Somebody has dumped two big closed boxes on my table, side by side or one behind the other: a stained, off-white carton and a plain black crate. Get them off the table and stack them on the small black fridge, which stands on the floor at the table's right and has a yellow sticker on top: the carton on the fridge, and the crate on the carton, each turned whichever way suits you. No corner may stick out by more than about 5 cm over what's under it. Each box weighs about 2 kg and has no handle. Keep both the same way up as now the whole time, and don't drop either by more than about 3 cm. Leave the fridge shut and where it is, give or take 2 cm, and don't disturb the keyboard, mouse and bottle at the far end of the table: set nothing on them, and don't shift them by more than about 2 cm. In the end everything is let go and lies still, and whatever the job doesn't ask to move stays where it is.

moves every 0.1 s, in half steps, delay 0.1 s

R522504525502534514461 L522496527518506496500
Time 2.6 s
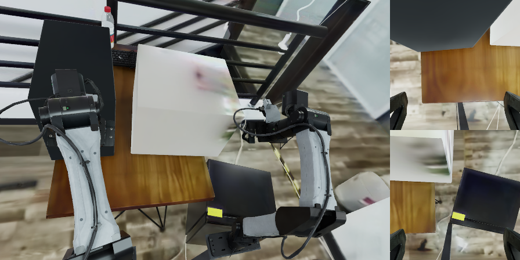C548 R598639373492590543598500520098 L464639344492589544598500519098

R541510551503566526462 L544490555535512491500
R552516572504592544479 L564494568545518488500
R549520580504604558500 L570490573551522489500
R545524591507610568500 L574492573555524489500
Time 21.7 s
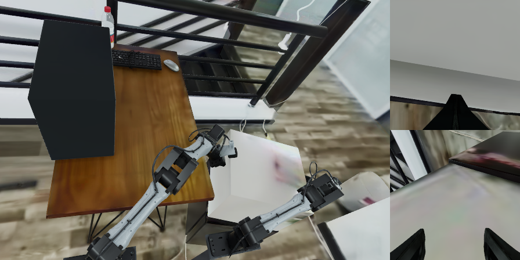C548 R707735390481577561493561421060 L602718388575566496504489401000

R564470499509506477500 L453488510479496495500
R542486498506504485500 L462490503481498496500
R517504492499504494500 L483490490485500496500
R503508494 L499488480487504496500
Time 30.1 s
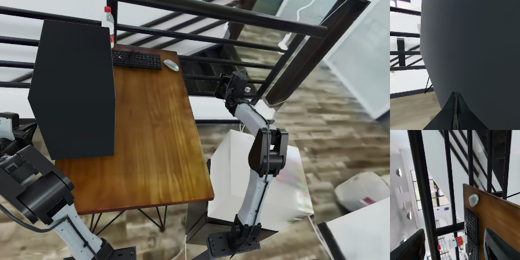C548 R577653462492531595501595469060 L412677373521517596596476483000

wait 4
L527494506504510497500
L556486513506520497500
L568492513503522492500
L572500510500522488500
L568498507501520490500
L559492504503520494500
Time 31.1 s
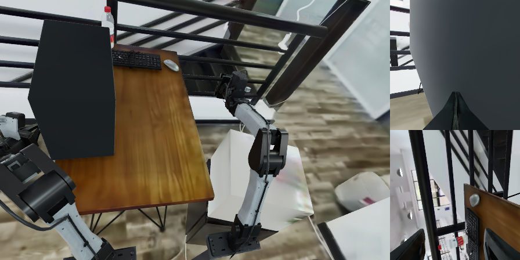C548 R577653462492530595501595470060 L418678375527516595594474477000

L572482498507524495500
L598476495509534495500
L617474486509538493500
L631470482509540491500
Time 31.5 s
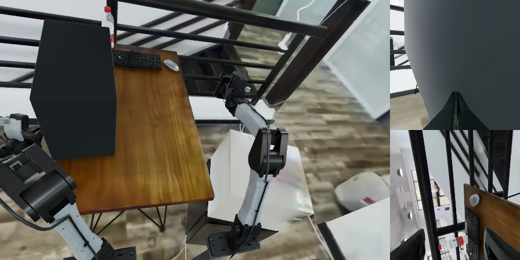C548 R577653462492530595501595470060 L420679374529516594593473476000

L648470478511544490500
L656470475511544490500
L660470474513544494500
L660470476514544498500
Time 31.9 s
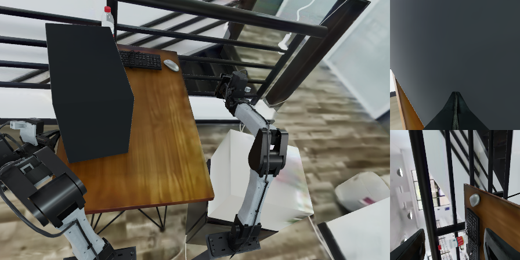C548 R577653462492530595501595470060 L435678372539514591589471466000

L657472481512544502500
L651474486513542504500
L641484499510534511500
L630494509506526513500
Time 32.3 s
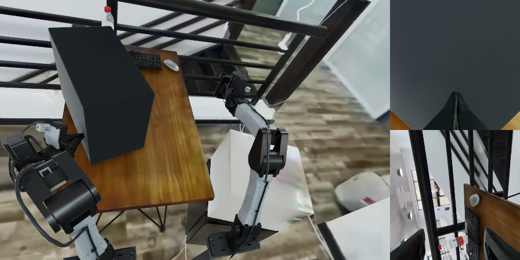C548 R577653462492530595501595470060 L453676370552512585584474452000

L624500520506524517500
L621502526509524519500
L618498537511526521500
L617492547515526520500
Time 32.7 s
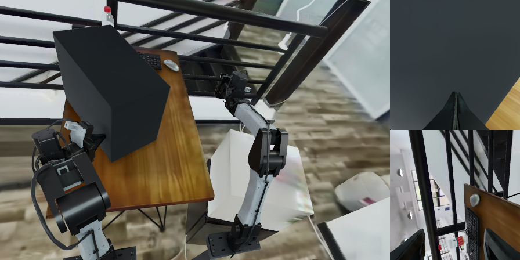C548 R577653462492530595501595469060 L470677374561514578579480442000

L616490551517524522500
L615488557519522522500
L611488562519516522500
L610486568521514521500
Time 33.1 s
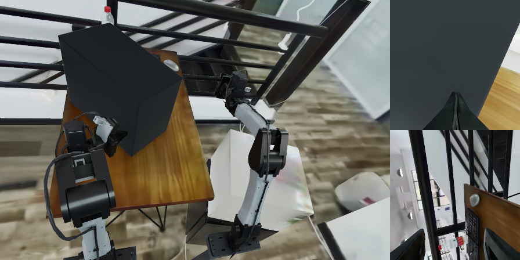C548 R577653462492530595501595469060 L488677382570517570572490431000

L607484572521508519500
L602482579522504517500
L598480582522498515500
L592478586522494513500
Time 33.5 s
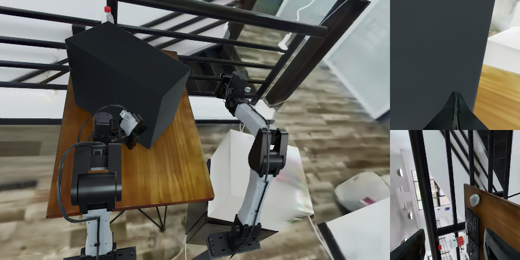C548 R577653462492530595501595469060 L505677392573518566567501425000

L587478591521490509500
L584478596521486507500
L576478599521480503500
L572478601520476501500
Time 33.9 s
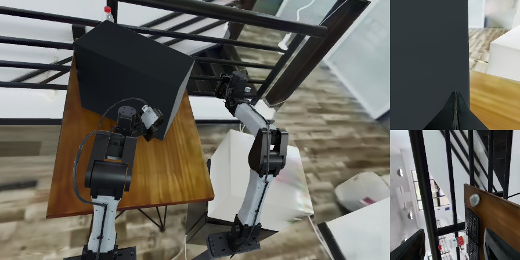C548 R577653462492530595501595469060 L520677405572517567566510426000

L562478599518474500500
L555478595518474498500
L541480581514474496500
L534482570512476496500
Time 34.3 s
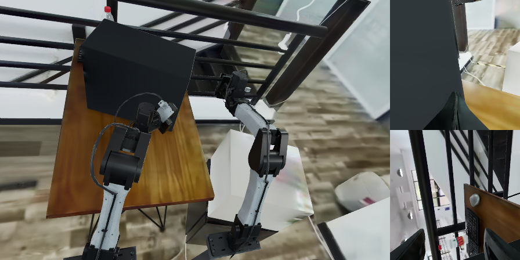C548 R577653462492530595501595469060 L531677419567514573571516432000

L521484552509480495500
L513488539507482495500
L506494513502494498500
L503496496500504500500
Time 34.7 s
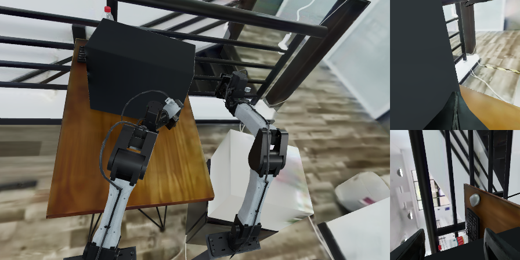C548 R577653462492530595501595469060 L535678426562512577575517436000

L518498467496518499500
L541502442492530497500
L539500428490532497500
L532490421492528497500
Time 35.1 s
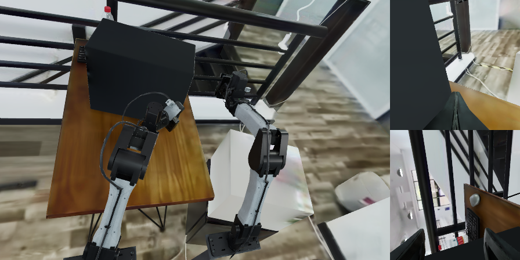C548 R577653462492530595501595469060 L537681423567515573572514432000

L522468440497520496500
L519452461506514497500
L515452480508510497500
L514464482506508497500
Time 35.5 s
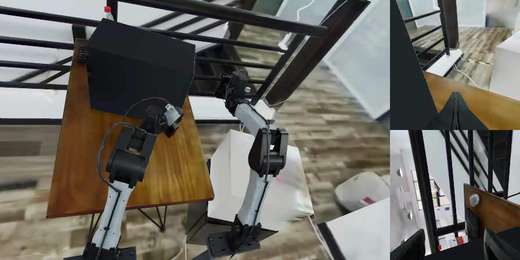C548 R577653462492531595501595469060 L539683416572518567566510426000

L512468484506506497500
L512466484506506499500
L510466485506506499500
L510466487506506499500
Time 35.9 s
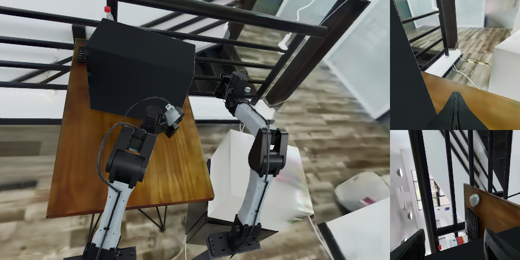C548 R577653462492531595501595469060 L539683416573518566566509425000

L510464487508506497500
L510462487508504497500
L510462487508504497500
L510462487508504499500
L510464487510504499500
L510462487508504499500
R490498501502502502500 L486462472505514489540
R482496502 L464458456500522482540
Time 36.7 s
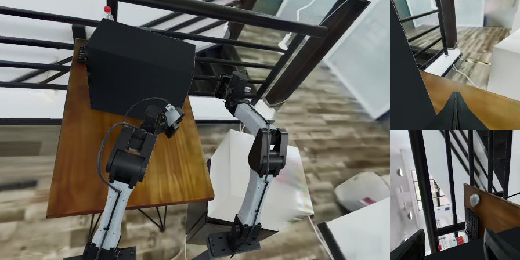C548 R577653462492531595501595469060 L539683416573519565565509424007

R476496503502504502500 L419474450491522477540
R474496503 L387484453486518474540
R462494503504502501500 L357480461486512472540
R458494506 L344474467488510469533
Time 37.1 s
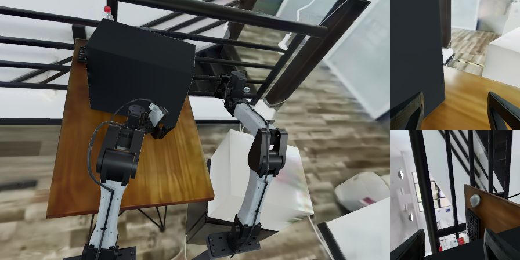C548 R576653462494530595500595470060 L523685412577517561563496422073

R456492506506500501500 L331476470490502471516
R457492508506500501500 L323490472488498471507
R455494508506500503500 L319506476488492473500
R453496510506498503500 L318516480489488475500
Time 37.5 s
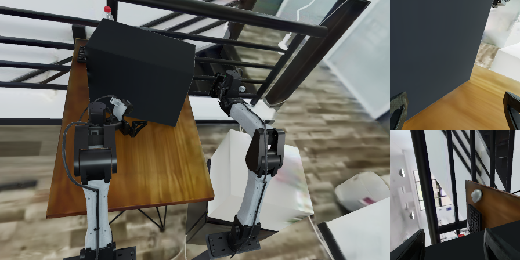C548 R570652461493529595500596471060 L490684410574510566567482428097

R451500511 L323514488493486479500
R451504511 L330510495498484482500
R451506509504498501500 L344508511503482490500
R450506507 L356508526505480493500
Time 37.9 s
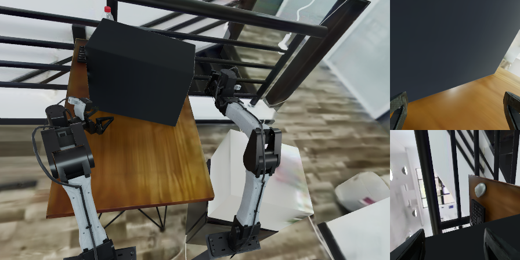C548 R563651461491527596499596473060 L457688409564506576574472439097

R452506506 L403506556510484499500
R452508506504500501500 L442504580514488500500
R456508506 L482504587514494500500
R460508505 L508504588512500498500
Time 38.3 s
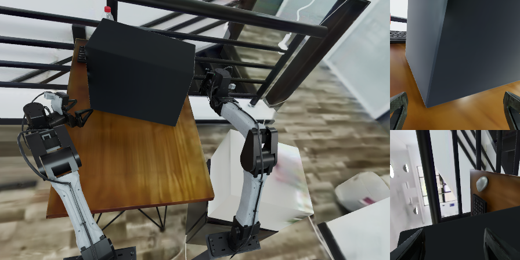C548 R557650460489525596499597474060 L437690418556501583580475446097

R467510507 L527506569505504495500
R471510508 L532508554501506492500
R481510509500498500500 L521506521497506494500
R487514508498494498500 L506502501498506498500
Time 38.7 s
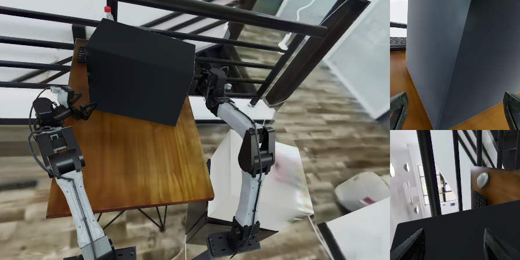C548 R553651460489525596499597475060 L439692428558498581579476443097

R491512509498494498500 L503500494
R491512507498494498500 L507498495
R489512508498494498500 L506496497
R487512508 L506496497
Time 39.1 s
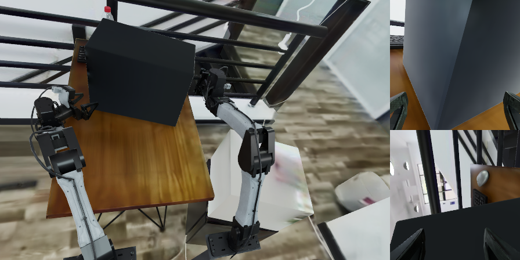C548 R552651459488525596499597475060 L440692428559498581578475442097

R489512508 L506496497
R491512507 L506496497
R491512507 L506496497
R491512507 L506496497
R491512507 L506496497
R491512507 L504496497
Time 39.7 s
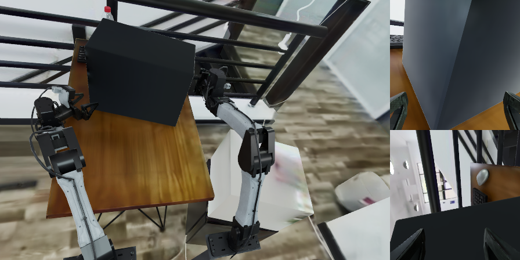C548 R552651459487525596499597475060 L440692428559498580578475442097

R491512507 L504496497
R493514505 L504496499
R496512503 L502496500
R498508500 L502496500
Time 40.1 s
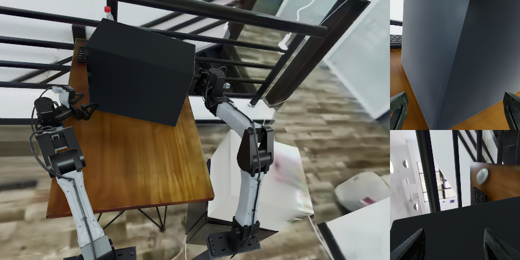C548 R551652460486525596500597475060 L440692428560498580577475442097

R498504500 L502496500
R498506500 L502496500
R498506500 L502496500
R498506500 L502496500
R498506500 L502496500
R500506500 L502496500
R500506500 L502496500
R500504500 L502494500
R498504500 L502494500
R500504500 L502492500
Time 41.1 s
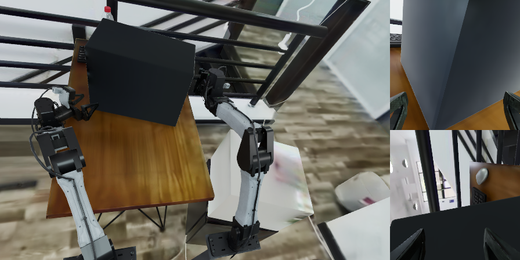C548 R551652460486525596500597474060 L440693428560498580577474442097

R500504500 L500490502
L500490502
R498504500 L500488502
L500488502
R478504501496496503500 L522488525504498501500
R456506502494492503500 L541486547504496501500
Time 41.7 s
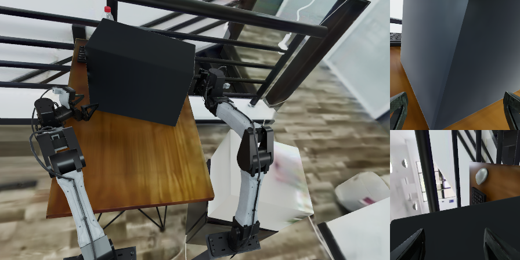C548 R551652460486526596500597474060 L440693428560499580577474442097

R446504503499490504500 L545486546504498501500
R439504498501490506500 L552488539504502501500
R441506496503490506500 L545498522502506500500
R447500499505492507500 L532504510500506500500
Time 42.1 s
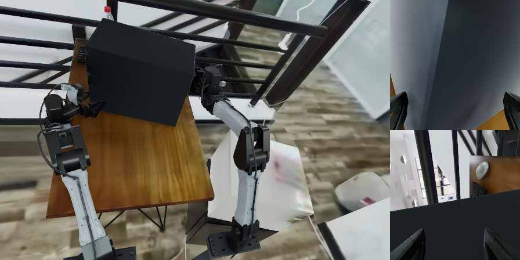C548 R545652461482526595501597474060 L447691432561498579576475440098

R423496480503480508500 L588512492498532500500
R383496457501464508500 L651520480494558499500
R344484436503450510500 L695470466516578516500
R305470419508436513500 L738420452541596533500
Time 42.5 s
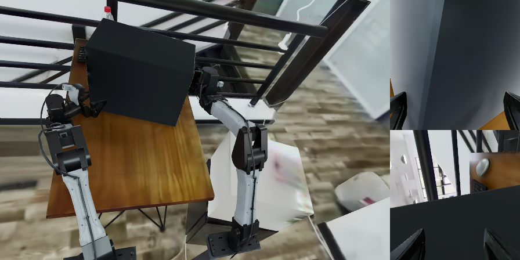C548 R544653462482525595499597474060 L447691433561498579576476440098

R336452423514438512500 L746382440558592543500
R367432427522440511500 L755346429576588552500
R385436425519442509500 L771352411573592551500
R397438421517446508500 L781358399565598550500
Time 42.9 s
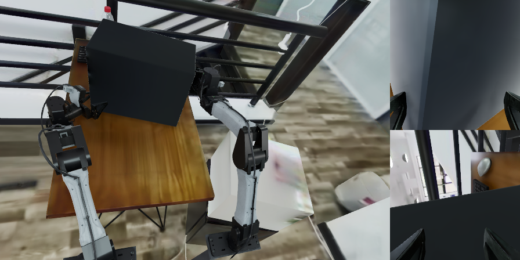C548 R546653462481524595499597476060 L450691431562496579576479439099

R406438418515448508500 L783362397563598546500
R408436416515448508500 L778366394560598544500
R405430408513446508500 L778372394560596540500
R400424404513444506500 L776378394558594539500
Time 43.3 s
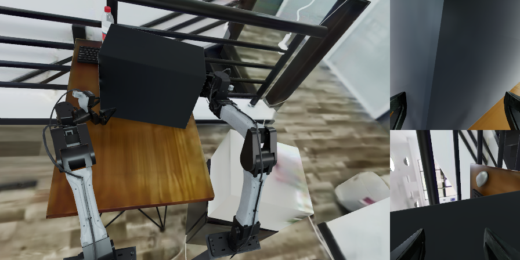C548 R558653460485524596500597476060 L461690425566496575572479434099

R399432395506442503500 L776378392558594539500
R396442389502440498500 L774376390562592538500
R393438381501436496500 L771376385564594538500
R389432380501432494500 L770376381568596539500
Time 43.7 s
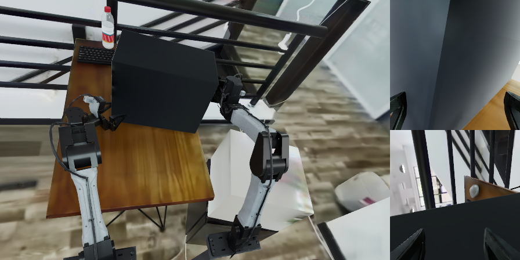C548 R572653454491529595501596471060 L473690419571495570568478430099

R387428378503430494500 L766372381570594537500
R387428378505428491500 L766366381572592537500
R393434377505426493500 L763368386567588533500
R401442378503426494500 L759366388562584528500
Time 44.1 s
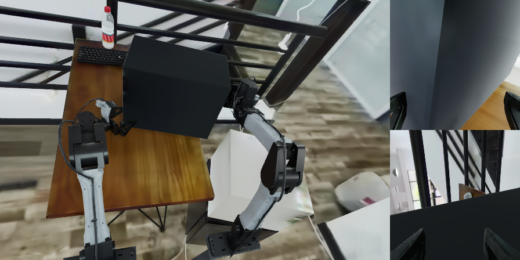C548 R583648444494533594505594467060 L486689414576495565562477425099

R410454383501428496500 L759362386566582527500
R420464386500430498500 L757358383570580525500
R431472390500432500500 L757352372580580524500
R441478395498434502500 L754344367588580520500
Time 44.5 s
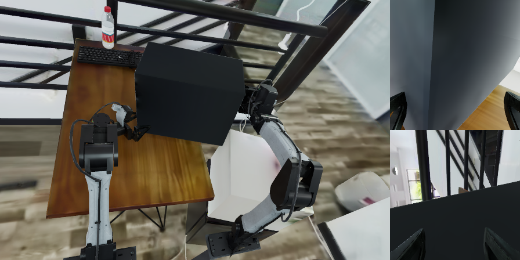C548 R596640432495533594509594467060 L502688409580498560557474422099

R452482401501436506500 L756344360589578518500
R459484407505438507500 L755342355591576514500
R470474415513440506500 L752340351590574510500
R477462422519442506500 L748338351591570504500
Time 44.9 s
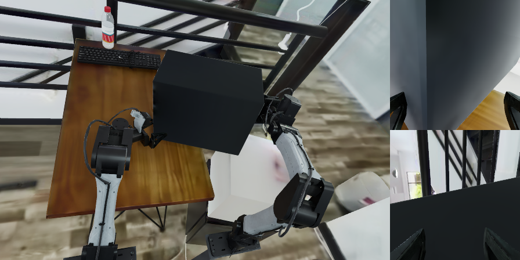C548 R614638420497533594509594467059 L520688403584500555553476419099

R504480437517450508500 L746334352591568500500
R527500448513458510500 L744332350590564496500
R550486449516466512500 L739322357585558490500
R570472448518474516500 L734312363581554487500
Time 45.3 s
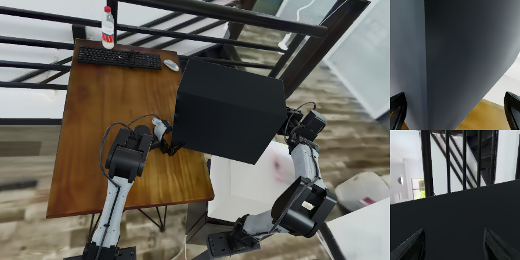C548 R636637411501529596508595471059 L541688397586501551550479416099

R574488448511476523500 L735322357571556486500
R578506447506478527500 L738336351561558486500
R568526450500478532500 L733352345554556485500
R556536452497474537500 L731372342548556483500
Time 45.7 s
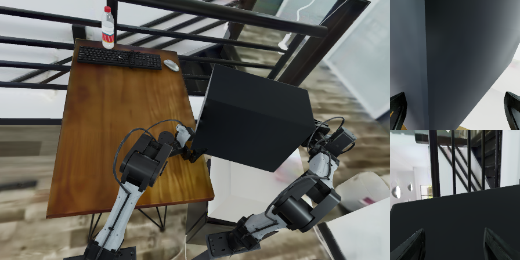C548 R662637401507524597503597476059 L563683391588499548548485413099

R540526464500470532500 L724372335544554480500
R527510474503466526500 L721372327541556476500
R512490484509462519500 L714372322537556475500
R507484489511462519500 L706362321538554471500
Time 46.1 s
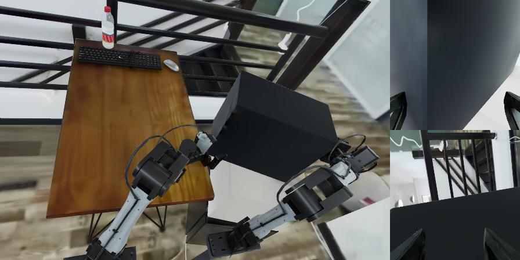C548 R686643391512527596493596474059 L583679385587498549549489413099

R497484494511460521500 L694352324540552466500
R492484499511460523500 L685344328541550462500
R483484506509458523500 L673338333541548458500
R479484509509460523500 L664332337540544456500
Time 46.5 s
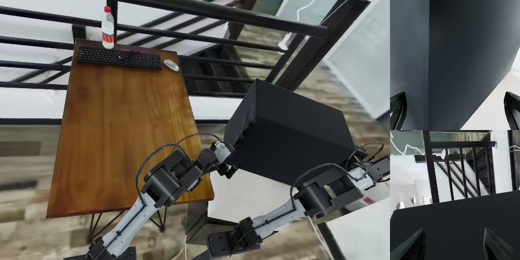C548 R703642387513525596494597475059 L599679377586500551550488414099

R468484514509458525500 L651326344540540454500
R458484518511458525500 L639322350540538454500
R440486522509462525500 L618366371529538464500
R430488522509466523500 L602412387519540475500
